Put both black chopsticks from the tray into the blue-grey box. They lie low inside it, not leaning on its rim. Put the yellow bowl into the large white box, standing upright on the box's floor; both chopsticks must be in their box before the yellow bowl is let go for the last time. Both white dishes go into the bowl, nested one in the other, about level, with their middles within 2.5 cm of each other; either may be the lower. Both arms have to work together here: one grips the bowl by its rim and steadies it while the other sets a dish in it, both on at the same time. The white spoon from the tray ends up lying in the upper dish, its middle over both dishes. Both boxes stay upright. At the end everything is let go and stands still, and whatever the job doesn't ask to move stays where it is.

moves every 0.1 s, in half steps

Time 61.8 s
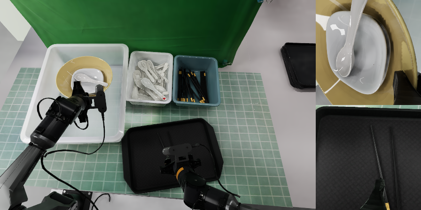C564 R520685281490583554598499521053 L431662332485583554512556418005

R500512498 L485490543513498491496
R500512498 L489488539513498491496
R500512498 L491488539513500491496
R502510498 L490488535513500491496
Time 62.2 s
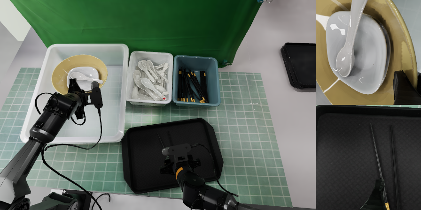C564 R520686281491584554598497521053 L427664335483583554514556418005

R502506498 L494486532513500491496
R502504498 L498484530513500491496
L500484530513500491496
L502482530513502489496
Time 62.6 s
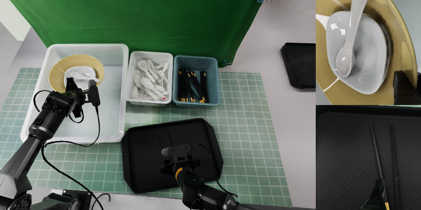C564 R520686281491584554598497522053 L424665337481583553516556419005

L502482530513502489496
L504482528515502491496
L508480526515502491496
L512478523515504491496
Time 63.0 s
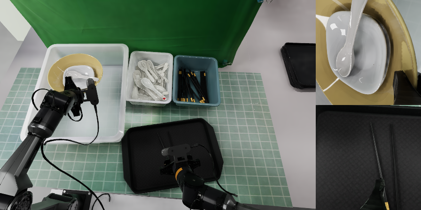C564 R520686280491584554598497522053 L422665338482583553517556419005

L511480521513504491496
L513480519514504493496
L513480519514504493496
L513480519513502491496
L513480519513502491496
L513480519513502491496
L513480519513502491496
L513480519513502491496
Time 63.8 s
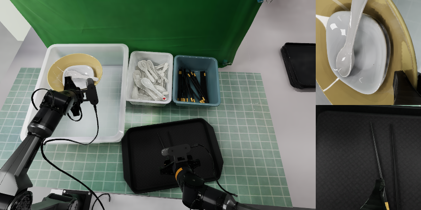C564 R520686280491584554598497522053 L422665338482582554517556419005

L513480519513502491496
L513482517512504493496
L509486511508502495496
L504490506
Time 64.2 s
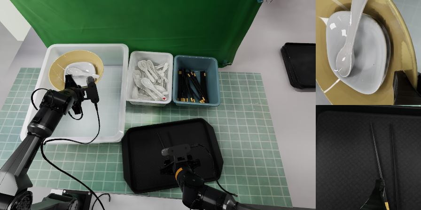C564 R520686280491584554598497522053 L424664340484581557518559421005

L502492502
L502494502
L502494502
L500494502
L500494502
L502494502
L502494502
L502494502
L500494502
L500494502
L502494502
R494530506494494498517 L500520502
R491558515488490495517 L500548504
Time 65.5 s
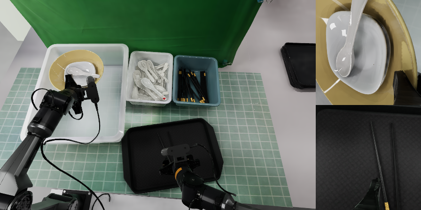C564 R520689281492585552597496523065 L424665341485580558519560422005

R489566515486488495508 L500558502
R489572517486488497500 L498570500
R491576517486488501500 L496578500
R493568517486490501500 L496570500
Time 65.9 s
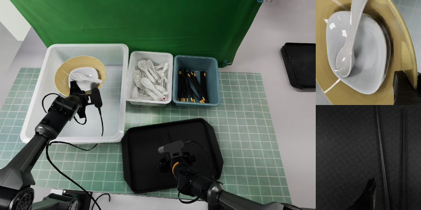C564 R520701283492589544595494530069 L424676341485580558519560422005

R493570515488492503500 L496572500
R493574513492494505500 L496574498
R495570508494496504500 L496566498
R494542506 L498566498
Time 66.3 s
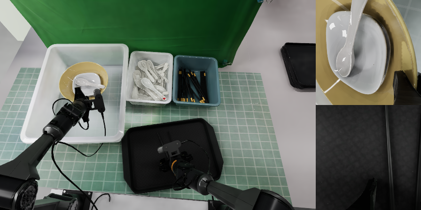C564 R519713285490591540594496533069 L424687341485580558519560422005

R494514506 L498560496
R502510502 L498554496
R506510500 L498542494
R506508500 L495536492
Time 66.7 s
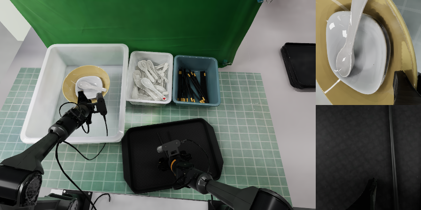C564 R518713286488591540594497534069 L424694342486579559519561423005

R506508498 L495532492494500502496
R506508498 L495532490494500502496
R506510498 L493526488494500502496
R506510498 L493526488494498502496
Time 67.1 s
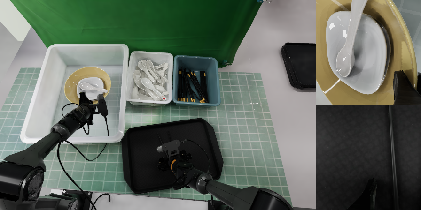C564 R518713286488591540594497534069 L425697342487580559519561423005

R506508498 L493526488494498502496
R506508498 L493528486494498502496
R508510497 L493530486492500503496
R508510497 L491524487494500502496
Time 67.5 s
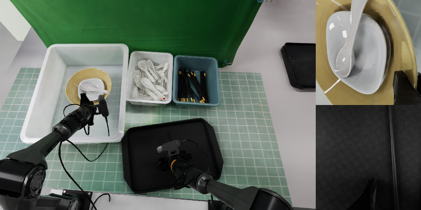C564 R518713286488591540594497534069 L425699342487580559519560422005

R506508498 L491518487494500504496
R506508498 L491514487494498504496
R508510497 L489512487494498504496
R508510497 L489512487494498504496
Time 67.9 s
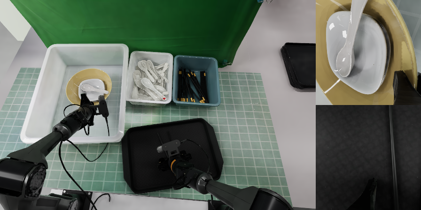C564 R518713286488591540594497534069 L425700342487580559519560422005

R506508498 L489512487494498504496
R506508498 L491512487494498504496
R508508497 L491512487494498504496
R508510497 L489512487494498504496
R506510498 L489512487494498504496
R506508498 L489512487494498504496
R508508497 L489512487494498504496
R506510498 L489512487494498504496
R506510498 L491512489494498504496
R508510497 L491508491
R508508497 L491506493
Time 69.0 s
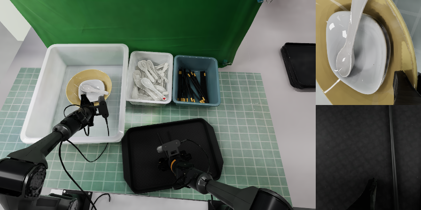C564 R518713286488591540594497534069 L425700341487580558519559422005

R506508498 L491506493
R506510498 L493506492
R508510497 L493506492
R506508498 L493506492
R506508498 L493506492
R508510497 L493506492
R508510497 L493506492
R506508498 L493506492
R506508498 L493506492
R506510498496502498460 L491506493
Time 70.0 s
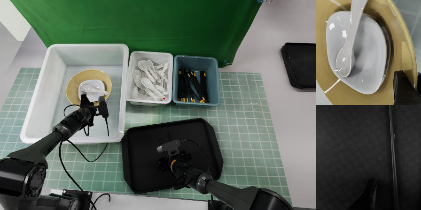C564 R518713286488591540594498534062 L425700341487580558518559422005

R506510498496502498460 L491506493
R510508499498502498460 L494506494
R510508499498504498471 L496506494
R510508497498504498484 L496506494
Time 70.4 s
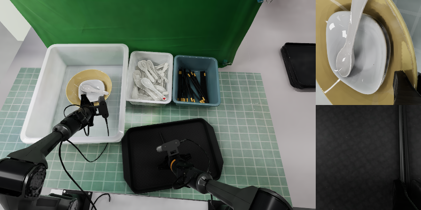C564 R517713286487591540594498535012 L425700341487580558518559422005

R510508497496504498495 L494506494
R510508497496504498495 L494504494
R508508497496504498495 L494506494
R513480509498504498490 L494506494
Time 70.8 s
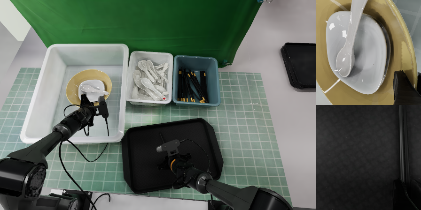C564 R518713286487591540594497535012 L425700341487580558518559422005

R518454523500506498490 L496506494
R530434552502510500490 L496506494
R533418576504510504490 L494506494
R540412593508508505490 L494506494
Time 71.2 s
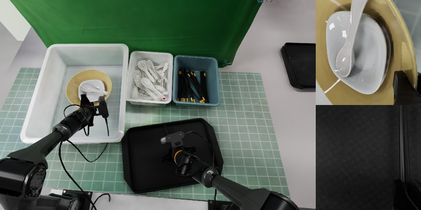C564 R523705294491591540595496530012 L425700341487580558518559422005

R545410599510506505490 L494506494
R545406601510506505490 L496506494
R545402599510506505490 L496506494
R543398597508506505490 L494506494
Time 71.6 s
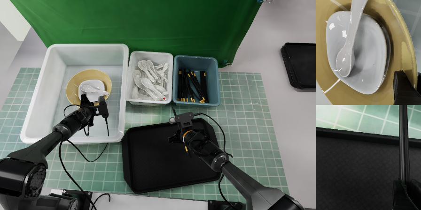C564 R530692310492589544596496526012 L425700341487580558518559422005

R544398593508504505490 L494506494
R542420587506502506490 L494506494
R538442580504502504490 L494506494
R533460572504502504490 L496506494
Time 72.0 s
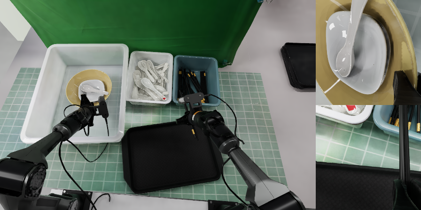C564 R537681325491588546597497524012 L424700341487580558518559422005

R522470553 L496506494
R521478545 L494506494
R519482543 L494506494
R519482541504500504490 L494506494
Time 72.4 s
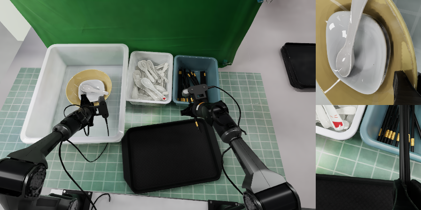C564 R541679332491588546597497524012 L424700341487581558518559422005

R517482537506500504490 L494506494
R514482531506500504490 L496506494
R512482527504502504490 L496506494
R510482525504502504490 L494506494
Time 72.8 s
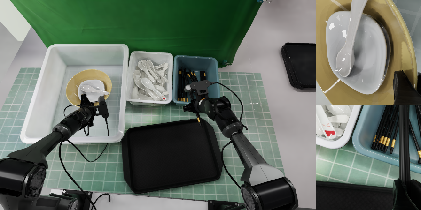C564 R543679336491588547597497524012 L424700341487581558518559422005

R510484523504502504490 L494506494
R510484523504500504490 L494506494
R510484523506500504490 L496506494
R507482518506500504490 L494506494
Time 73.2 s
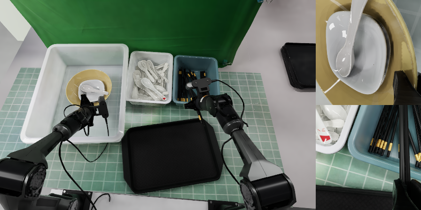C564 R544679338491588547597497524012 L424700341487581558518559422005

R503482512504502504490 L494506494
R501482512504502504490 L494506494
R501484510504502504490 L496506494
R501484508504502504490 L496506494
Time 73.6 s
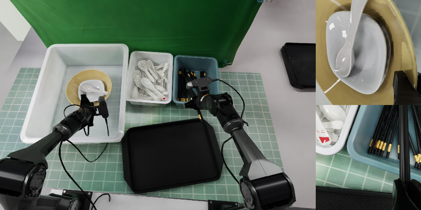C564 R545679339491588547597497524012 L424700341487581558518559422005

R501484508504502504490 L496504494
R501484508504502504490 L496504494
R501484508504502504490 L496504496
R501484508504502504490 L496504496
R501484508504502504490 L498504496
R502488506504502504490 L498504496
R502492504 L496504496
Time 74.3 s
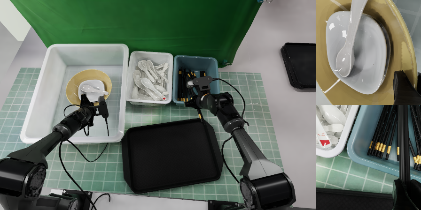C564 R545678339490587548597498523012 L424700341487581558518559422005

R500494502 L496504496
R500494502 L496504496
R500494502 L498504496
R500494502 L498504496
R500494502 L496504496
R500494502 L496504496
R500494502 L496504496
R500494502 L498504496
R500494502 L498504496
R500494502 L496504496
R498494502 L496504496
R498496502 L496504496
R498496502 L498504496
R500496532506500502490 L498504496
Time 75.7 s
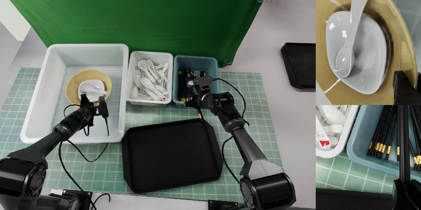C564 R545677340490587548597498523012 L424700341487581558518559422005

R502496562510500501490 L496504496
R503498580514500503490 L496504496
R508506586512500501490 L496504496
R510512588512502501490 L498504496
